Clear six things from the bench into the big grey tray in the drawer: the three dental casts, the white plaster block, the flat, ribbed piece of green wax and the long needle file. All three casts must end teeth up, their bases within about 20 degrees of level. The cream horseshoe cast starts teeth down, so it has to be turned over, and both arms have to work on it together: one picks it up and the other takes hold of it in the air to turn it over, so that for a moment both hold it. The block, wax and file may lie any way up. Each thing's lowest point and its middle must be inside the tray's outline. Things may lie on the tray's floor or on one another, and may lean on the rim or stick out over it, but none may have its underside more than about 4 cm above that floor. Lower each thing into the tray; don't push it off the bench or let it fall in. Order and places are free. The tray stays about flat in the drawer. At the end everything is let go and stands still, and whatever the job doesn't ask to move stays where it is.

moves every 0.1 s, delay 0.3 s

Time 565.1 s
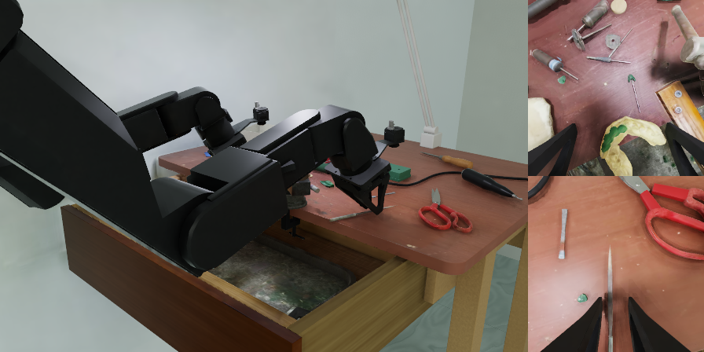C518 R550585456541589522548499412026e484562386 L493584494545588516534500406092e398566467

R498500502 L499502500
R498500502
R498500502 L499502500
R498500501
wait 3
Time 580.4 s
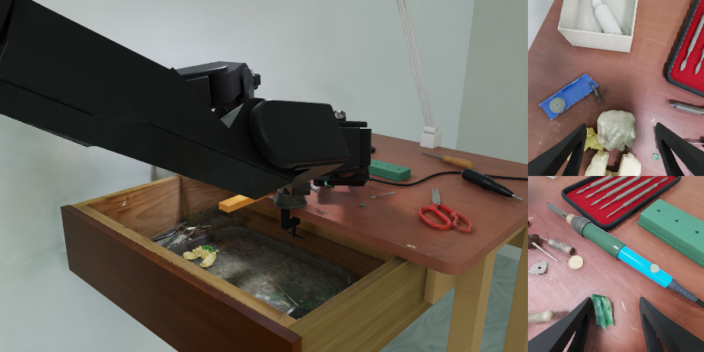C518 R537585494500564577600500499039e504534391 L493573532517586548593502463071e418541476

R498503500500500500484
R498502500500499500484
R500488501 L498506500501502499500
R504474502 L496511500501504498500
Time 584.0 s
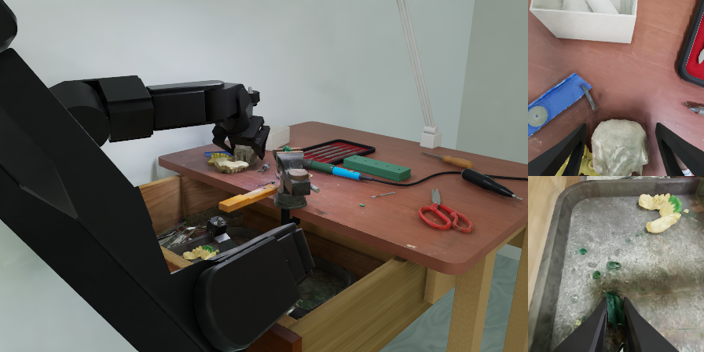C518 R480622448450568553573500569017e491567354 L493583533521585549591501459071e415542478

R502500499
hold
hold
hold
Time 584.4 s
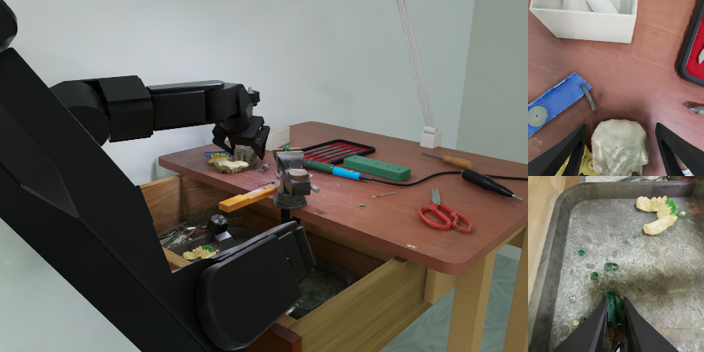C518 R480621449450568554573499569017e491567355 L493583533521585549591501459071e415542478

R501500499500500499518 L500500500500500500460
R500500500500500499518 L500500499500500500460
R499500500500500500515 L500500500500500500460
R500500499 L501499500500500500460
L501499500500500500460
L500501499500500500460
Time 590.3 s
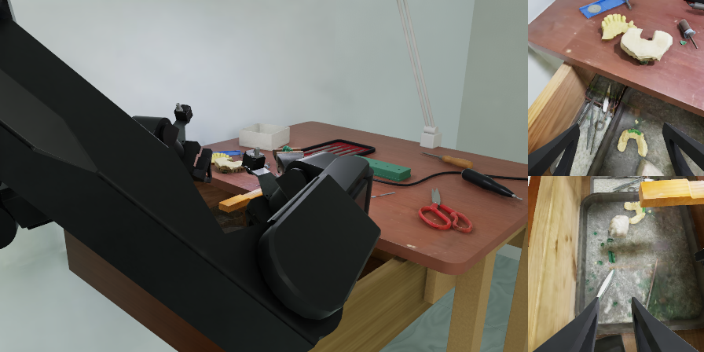C518 R499589432457577546573500569033e508548338 L466581497523567570596498471086e389576455

L515497547488488506500
L509503530490492505500
L507503522492494504500
L505500510496497502500
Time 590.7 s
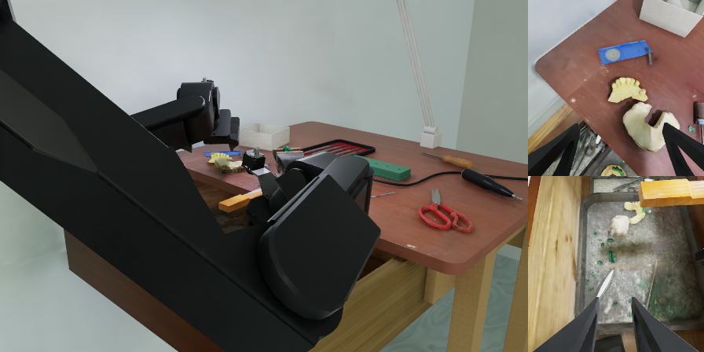C518 R499589432457577546573500569033e508548338 L474575519503576565600497499086e409562462

L503495505
L502494502
L503492503
L503492503
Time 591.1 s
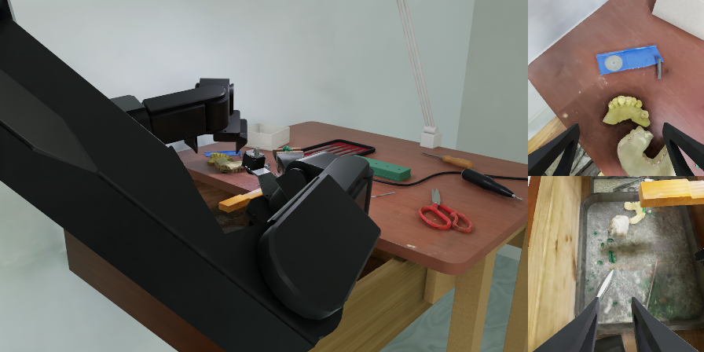C518 R499589432457577546573500569033e508548338 L475578525495582557600503506086e416553466

L503492503
L502494502
L501497501
hold
hold
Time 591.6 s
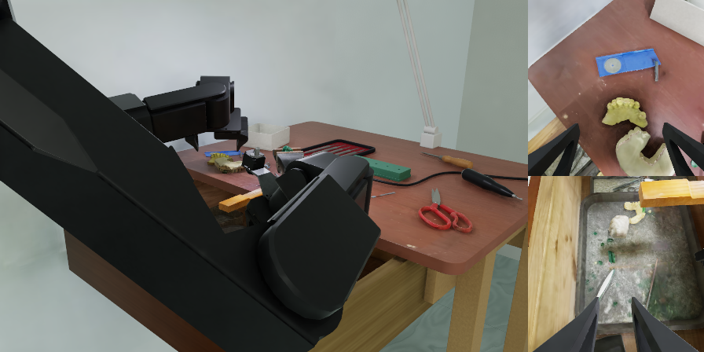C518 R499589432457577546573500569033e508548338 L476577526495582557600502506086e416552467

L502507503493498499500
L503514505487496498500
L501515507491497499500
L499517505497499500500
L498520500
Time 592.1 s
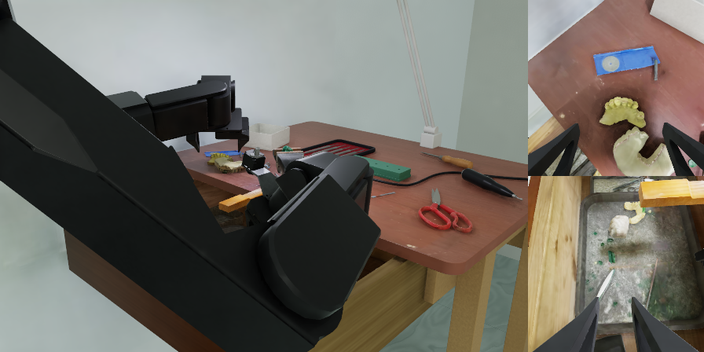C518 R499589432457577546573500569033e508548338 L477578526495585552600501507086e417551467

L498519498e499499502
L498512498e498499503
L494503504502500503500
L495502505
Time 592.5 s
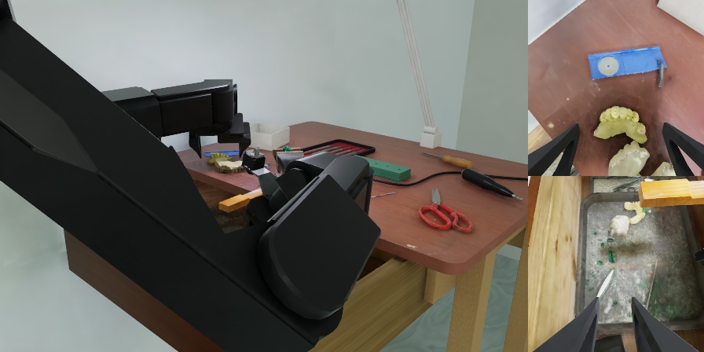C518 R499589432457577546573500569033e508548338 L478583528496588547600499509086e419548468

L495503504
L495502504
L495501504
L496501504
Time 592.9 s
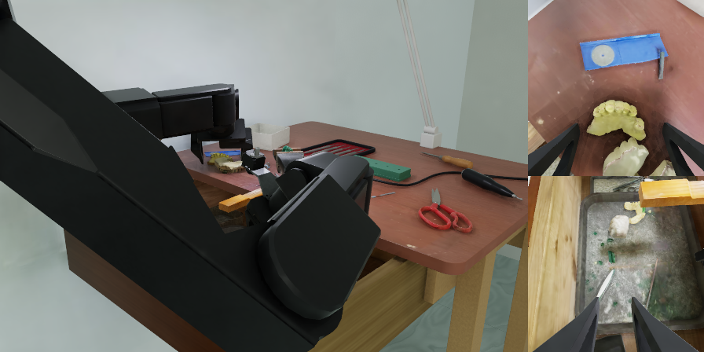C518 R499589432457577546573500569033e508548338 L478585527496588547600500508086e419548468

L496501504
L496501504
L497501503
L498501501
hold
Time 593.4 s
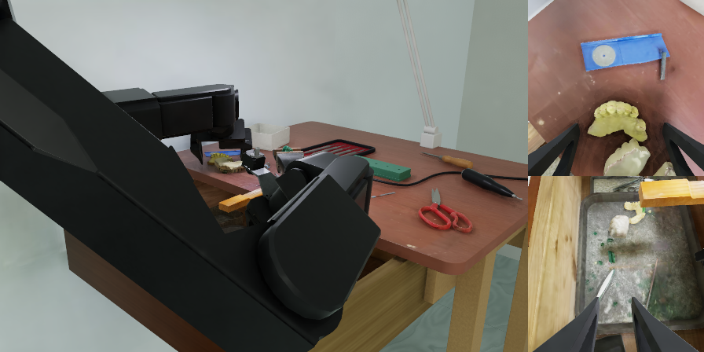C518 R499589432457577546573500569033e508548338 L478585527496588547600500509086e419548468

hold
L500501500500500500460
L499501500499500500460
L499501499499500500460
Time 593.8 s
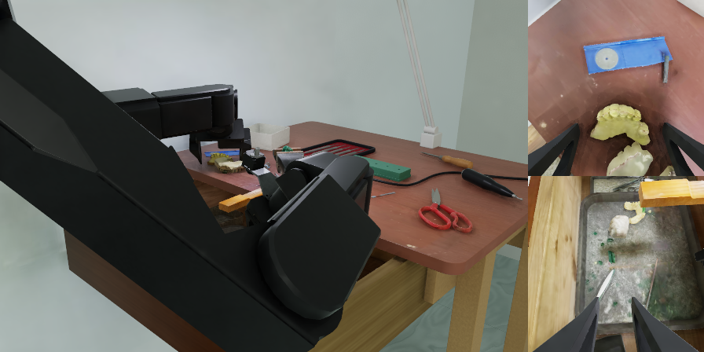C518 R499589432457577546573500569033e508548338 L477585528496588547600500509086e419548469

L500501500500500500460
L500500500500500500460
L500500500500500500460
L502489501
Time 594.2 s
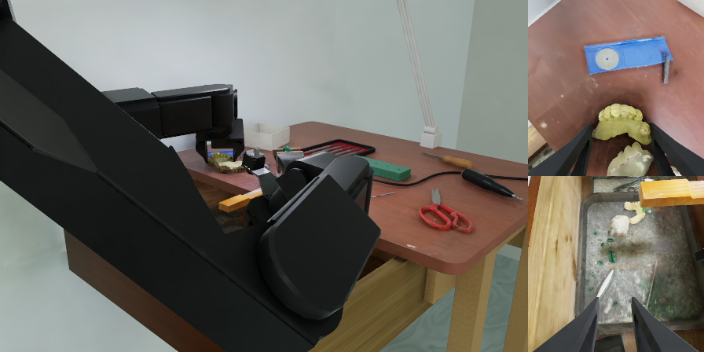C518 R499589432457577546573500569033e508548338 L477585528496588547600500509058e419548469

L505476504
L498466493513501498490
L490458482526502496490
L480486457529508497490
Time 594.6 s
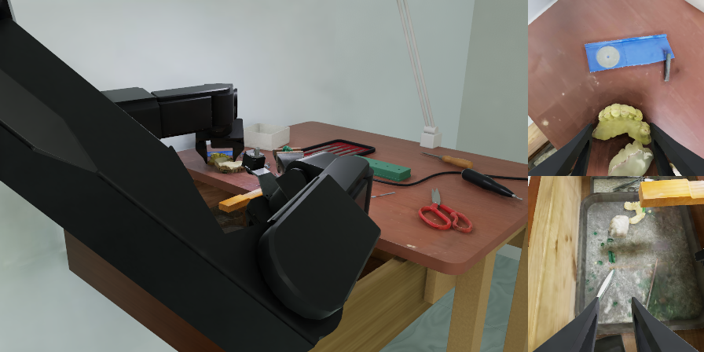C518 R499589432457577546573500569033e508548338 L477585527495589545600501509058e418549469

L469515442526510503490
L468531439517516509490
L472531444512521515490e446549459
L478528454506525517490e448537466
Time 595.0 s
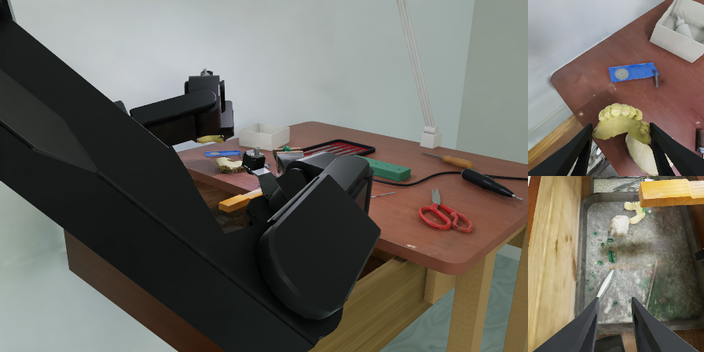C518 R499589432457577546573500569033e508548338 L470573520496568574600500506058e409560465

L481538453495525519490
L485531465494527518490
L491528470491528516490e461509500
L496525471488528513490e468507498
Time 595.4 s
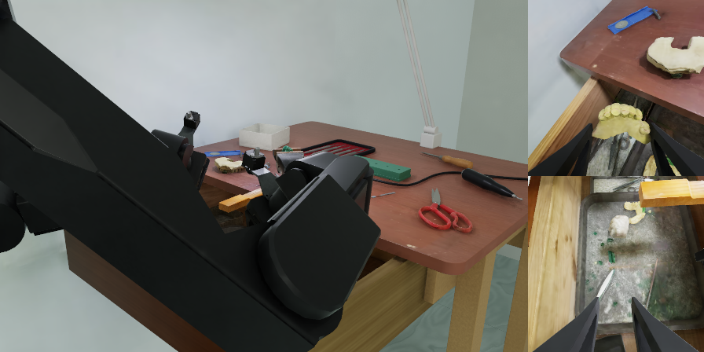C518 R499589432457577546573500569033e508548338 L460587499505558581593526476058e388578452

L498528467481526509490
L497526474481523509490
L496529476479521511490
L499527479484513510490
